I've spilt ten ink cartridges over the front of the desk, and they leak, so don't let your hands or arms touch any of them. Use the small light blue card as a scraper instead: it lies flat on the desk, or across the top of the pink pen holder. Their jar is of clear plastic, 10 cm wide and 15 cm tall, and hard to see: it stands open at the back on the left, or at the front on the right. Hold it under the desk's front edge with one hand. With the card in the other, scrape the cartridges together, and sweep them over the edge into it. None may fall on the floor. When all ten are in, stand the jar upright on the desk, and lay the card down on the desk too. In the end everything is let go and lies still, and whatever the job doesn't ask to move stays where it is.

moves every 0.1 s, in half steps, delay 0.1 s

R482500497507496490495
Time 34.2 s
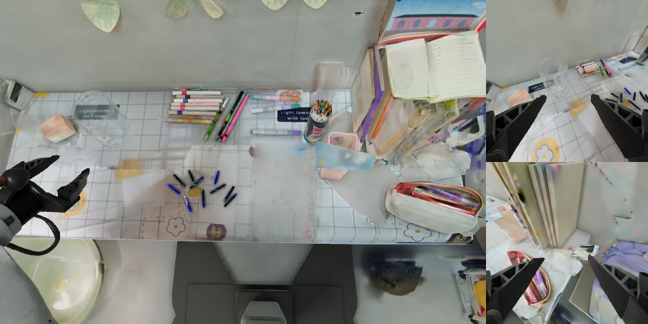C572 R632670301460561569587500550082e609638191 L404668303528558576593504463083e432658196

R462500496515492481495
R450500491518490475493
R448498491520490473495e465512450
R446496491522490473493e463510450
R445500489520488473495
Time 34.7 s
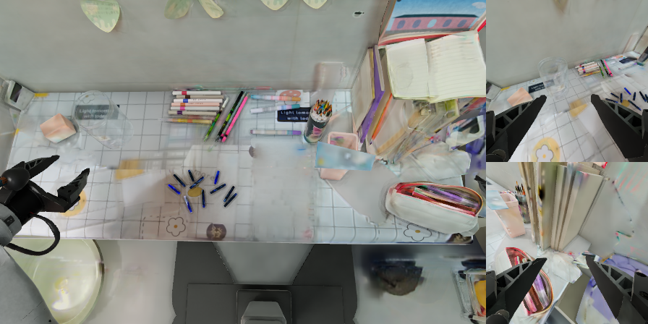C572 R622670300467557575580475554073e602641184 L404668303528558576593504463083e432658196

R443498489520488473493
R442498491520490473495
R440500490520490473493
R438500490520488473495
R438502490520488473493
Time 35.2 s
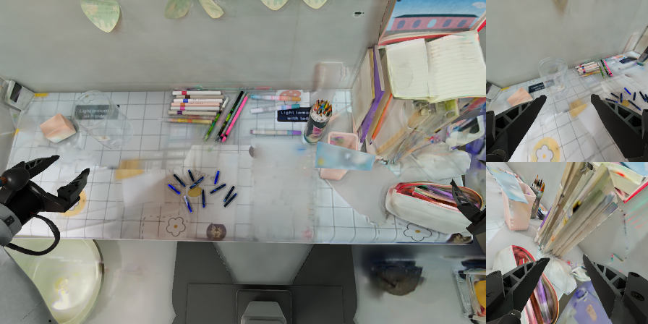C572 R609669298474550583564445554063e590644173 L404668303528558576593504463083e432658196

R438500490520488473495
R438500490520488475493
R440500490520488475495
R440502490520488475494
R440502492521488477500
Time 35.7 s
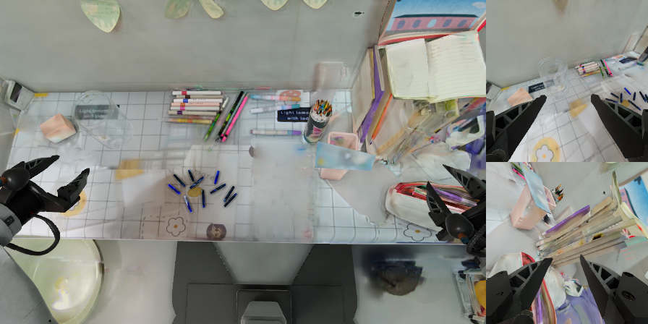C572 R594669296477540589541421546053e578645165 L404668303528558576593504463083e432658196

R442504495523486479494
R444506495523484481500
R448510497525484485494
R450514499525484487500
R452516503527482490495
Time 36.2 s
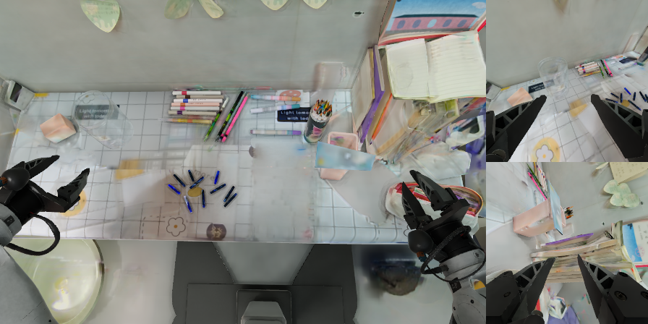C572 R579671294469523592517406529044e568646162 L404668303528558576593504463083e432658196

R454514505527482490500
R474510504514490495500e522498501
R478506505512492497500e540490496
R470512498515488491500
R470514498512488495500
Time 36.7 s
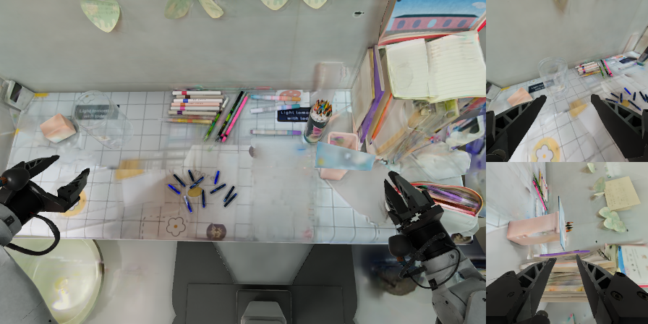C572 R571673295459509591506401512041e569647164 L404668303528558576593504463083e432658196

R482506501508492498500e534492502
R486504503508494496495e544486499
R484508497506494494495
R484508499506494496500
R486506499506494498500
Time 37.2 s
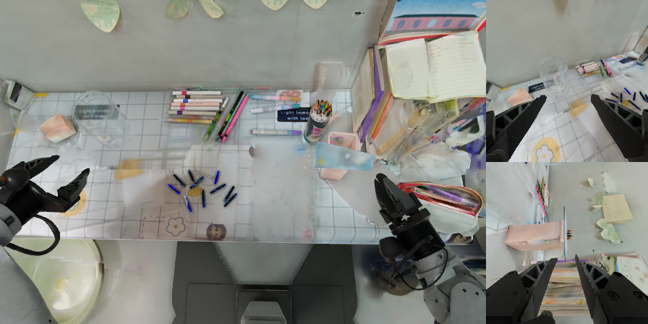C572 R567674295454503589502400505037e575646165 L404668303528558576593504463083e432658196

R490504501504496498500e528492504
R490504501504496498500e532490504
R486506497506494496500
R492506500
hold
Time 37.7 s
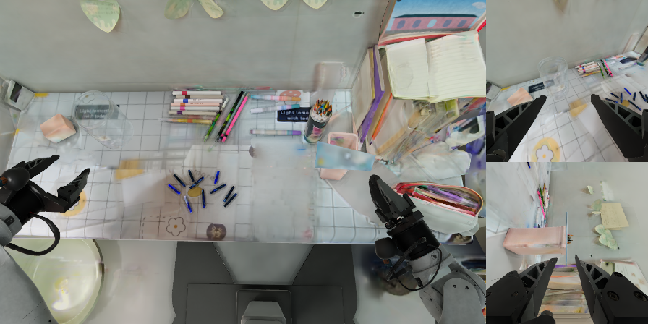C572 R565675295451500587500400500037e579646166 L404668303528558576593504463083e432658196

hold
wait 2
R494500508500500500493 L504500508
R491500513500500500493 L507500514498498500500
R489498519500500500492 L509498521496496500493e479490491
R489498521500500502495 L509496523498496502493e473486488
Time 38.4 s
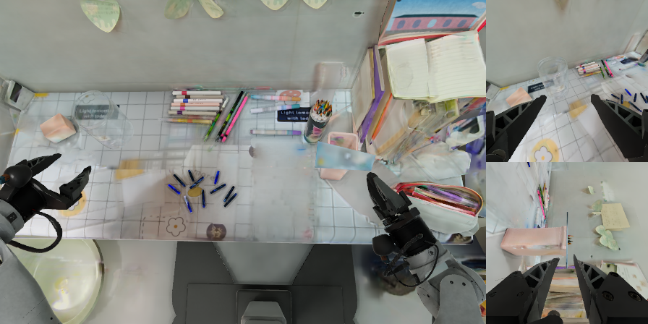C572 R563675298451501587499400500029e579647168 L405667306527558577594503465080e432658197

R489498521500500502493 L511502517496498502493
R489500519500500500495e507506512 L513502519496498500500
R489498517500500500493e507504510 L511498523496496502495
R489500513500500500495 L511496525e485494509
R493498510 L511494525498498502495e485494509
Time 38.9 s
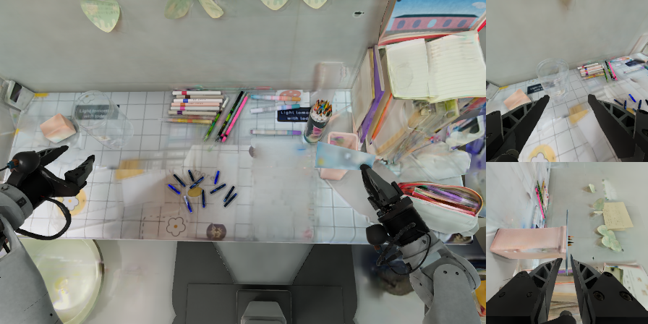C572 R560674302451500587500400500019e579649171 L407668311524561575595502468071e428657198

R496500508 L511498521496498500500
R500500504500500500490 L511498523498496500500
R500500502500500500490 L509498523498496502500
R500500500500500500487 L511498523498498502494
R500500500500500500492 L511496525498498500494
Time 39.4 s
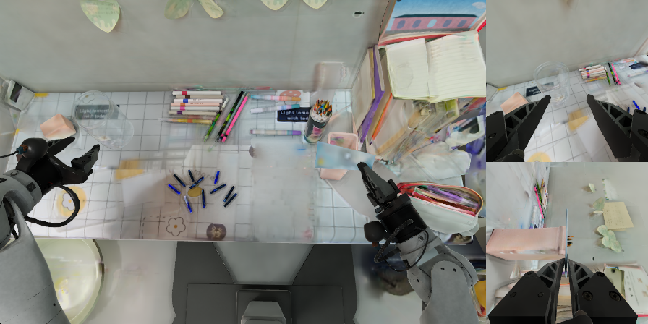C572 R560674303451500587500400500003e579649172 L410668316521564574596502471065e426657202

L511496525496496500494
L511496525
R500494498 L511496525498496502500
R500486498 L509498523
R502480492 L511496523498498500494
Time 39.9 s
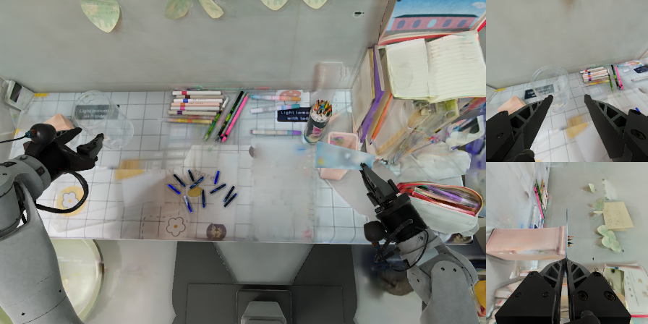C572 R560673303451500587500400500002e579649171 L412667322519566573597501474060e426657207

R503478488 L509498523496496500494e512506533
R503482490 L509496525498496502494e514508535
R502486492 L514494527498496498500
R502494496 L511498523498496500495
L514494527500496498500
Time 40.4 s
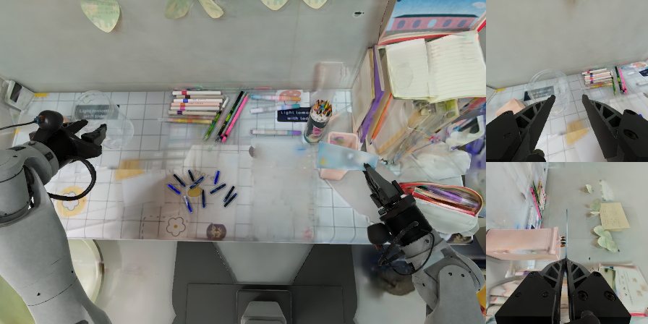C572 R560670302451500587500400500002e579648169 L414667327515568571598501478050e430659215

L513498523498496498500
L515494523
L511496517498498498500
L507498512498498500495
L509494515500498498495
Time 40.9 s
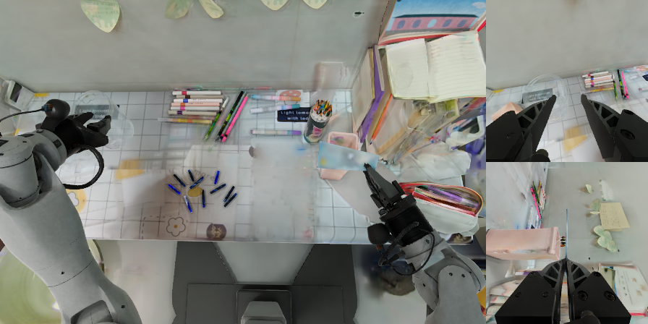C572 R560670302451500587500400500002e579648169 L416667331514570570598501480048e436660223

L505498510
L507498512
L505500510498500500500
L506500508
L506498506
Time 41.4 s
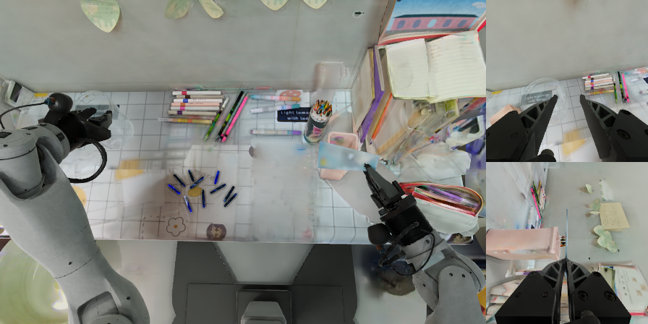C572 R560670301451500587500400500002e579647169 L417667333513571570598500481044e439660226

hold
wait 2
R498498496489498511498 L502506504
R494496492479496521498 L502512508
R494496492479496519498 L501516510
R494496494479496517498 L503518510
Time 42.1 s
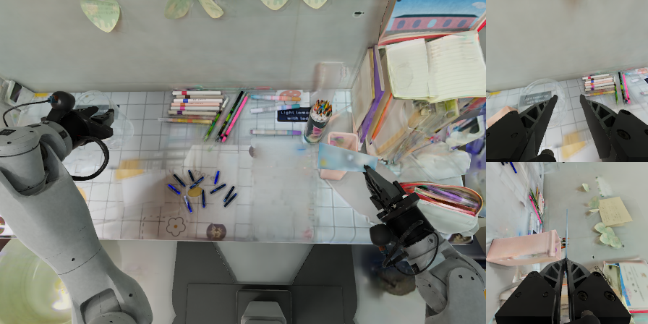C572 R560669300449505586512401512002e581646168 L417669335513571569598500481044e441660228

R492496494477496519498e534478496 L503518510
R492494492477496521498e542476497 L503518510
R489500489473494522498 L501516510500498500494
R491500489472494524498 L501516510500498500494
R493496490473494522498 L503516510
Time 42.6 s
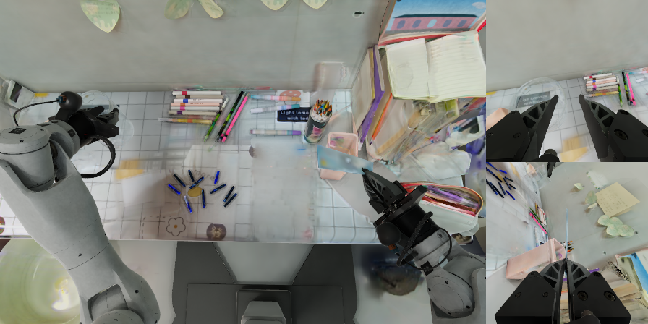C572 R558668298444513582531412535002e589641167 L418674338513571569598500482039e444661229

R493498490473494522498 L504516508
R490496491475494523498 L502510506e519500511
R492498492473494522498 L500506504e517500511
R492498492473494522498 L502500504500500498461
R494498492473496522498 L500500502500500500461
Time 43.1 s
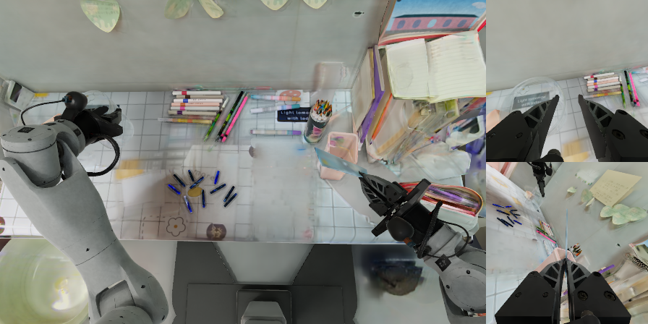C572 R556667296436519575547433558002e598635169 L418676339513571569598500482023e447661231

R493498490473496522498 L498500500500500500477
R490498491475494521498 L498500500500500500495
R490500493477496519498 L498500500500500500495
R492504496477498517498 L498500500500500500495
R488504495479498513498
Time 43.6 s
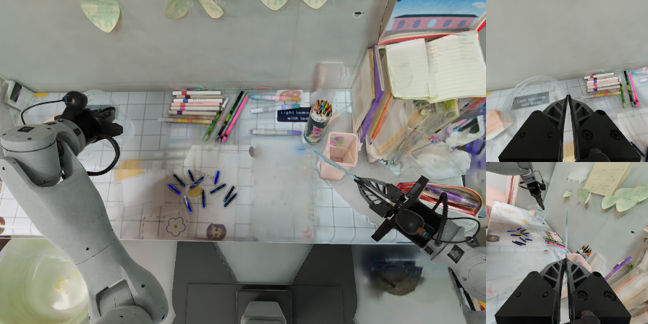C572 R553666294430522567556459572002e604632172 L418676339513571569598500482005e447661231

R486504495481498511498 Le512500507
R480504495483496509498 L500492498e510500507
R478506497484498507498 L502484498
R476506499486498503498 L502478492502502500495
R474506498488498501498 L505478488
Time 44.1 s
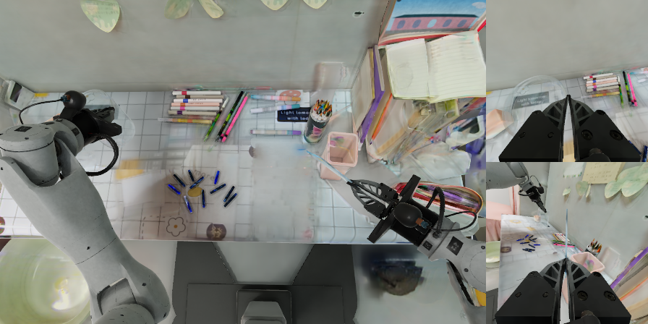C572 R549668292427528562558476578002e606631174 L419674338514571569598499481005e447661231

R474506500488500501498 L507484482500504502495
R474506500490500499498 L507486480500506502495
R474506500490500499498 L505490478500506502495
R474506498488500499498 L507494476500506502495
R476504499490498501498 L505496478
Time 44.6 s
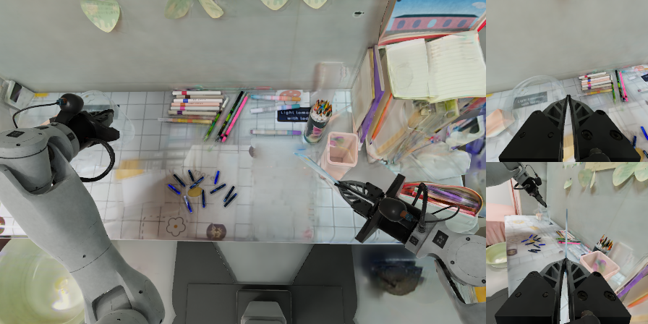C572 R543670292427535559558485580002e607631176 L421671334517571569597500477005e445661228

R480504501492498502498 L503498480500504500495
R484506501494500500498 L503500482e479502477
R490502501e496508502 L499500490e479500481
R492502500496500500498 L499504490
R490502499 L503500490500502502495
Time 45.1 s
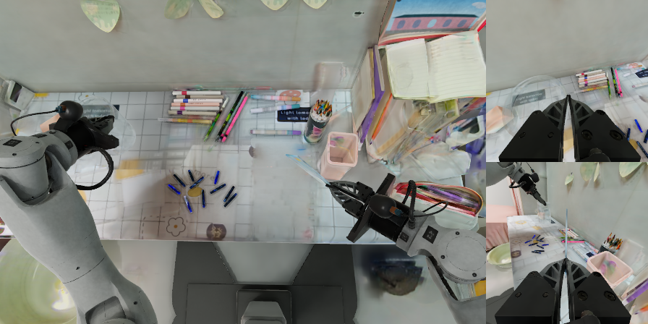C572 R540671292427537558558489581002e608632178 L421670330518570569597500475005e442662224

R488502501496498500498 L505500488
R488504501 L505500488500504500495
R490502501496500500498 L503500488e481498483
R494502500 L498498494e479498485
L496502496
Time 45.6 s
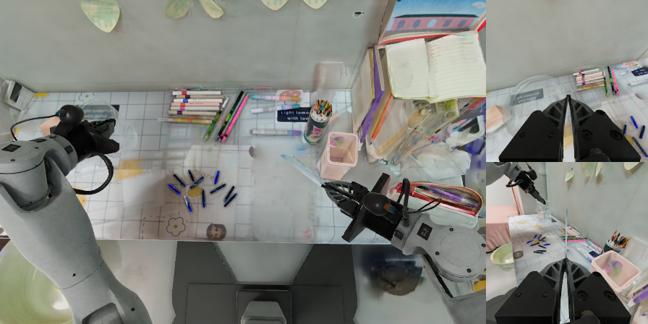C572 R537671292427539556558492581002e608633180 L422670328519570568596499473005e440662221

hold
hold
hold
R470512500486500499498 L510500471500506502495
R442522499470500498498 L520500441500512502495
R454506497482498501498 L511504455498508500495
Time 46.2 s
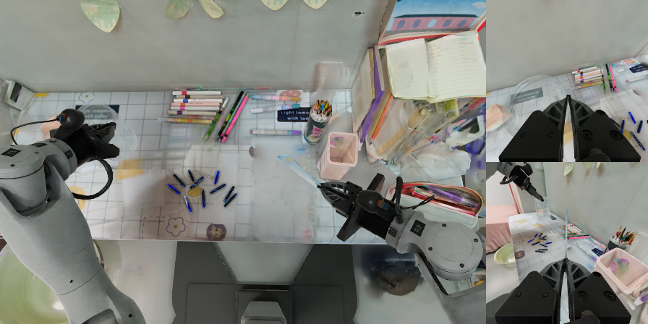C572 R532675292428547551559501581002e608635183 L425670323522570568595501469005e439662216

R464502500488498501498 L508504462498506500495e477496457
R460514498480500499498 L512498459500510500495e473492448
R460506500484500501498 L507506458498508502495
R468502502490500501498 L504504468500504500495
R464508500486500501498 L510500465500506500495
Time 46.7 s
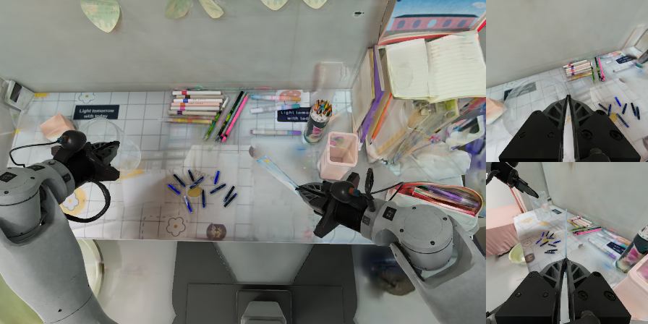C572 R524677291428553545558511580002e607640190 L427670314526571566593500463005e436661206

R456512499480500501498 L515500455500510500495e475486444
R462510502482500501498 L510502461500508500495e469482444
R472506502488500501498 L500508466496504502495
R478508503490500499498 L504504472498504502495
R478510503490500499498 L506500474500504500495
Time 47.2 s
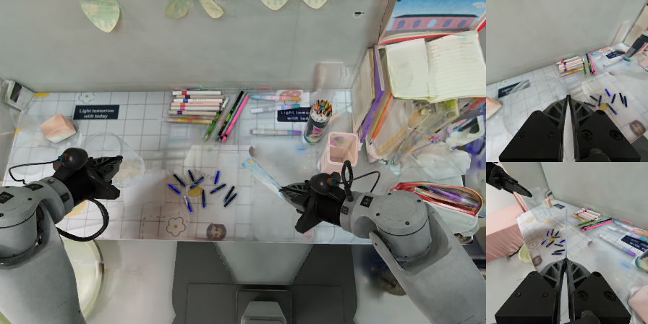C572 R515679291428559537558523578002e603646198 L430670306530571564590500457005e432658196

R478510505490500501498 L508500474500504500496e482484465
R480512505490500501498e498506526 L508500474500504500495e476480461
R484514505492500500498e502502526 L504506470498506502495
R488518505494500498498 L504504474498506500496
R486518507494500500498 L506500474500504500496
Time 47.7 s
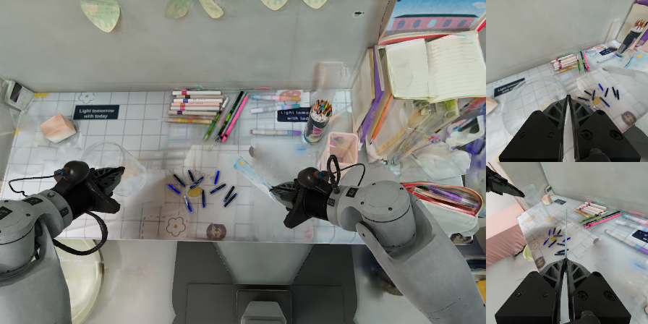C572 R510683291428562531559530575002e600649204 L432670299534571562588500453005e430655188

R487520509494500502498 L508500474500504500495e488482467
R487530515492500500498e498502530 L512502465498508500495e485474457
R483538519490500499498e496504538 L509504452498510502495
R483542521490500499498 L511502449500510500495
R481542521490502499498 L513502449498508500495
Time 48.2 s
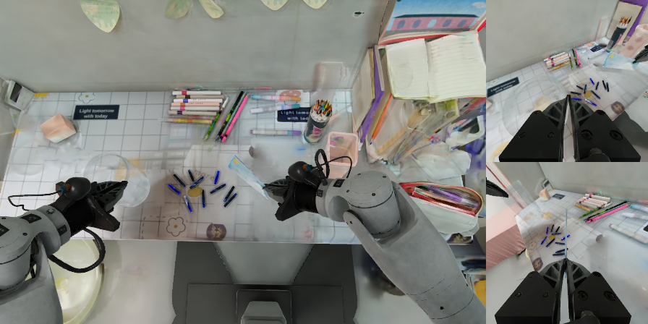C572 R506690295428564527558536573002e598651211 L435670290538570560584500446005e429650179

R481542519490500499498 L513502451498508500495e495464446
R481542521490500499498e490504539 L515500451500508500495e493458442
R487532517494500500498e498498534 L507506456498508502496
R493524512496500500498 L506504466
R496518508 L506502472498504500495
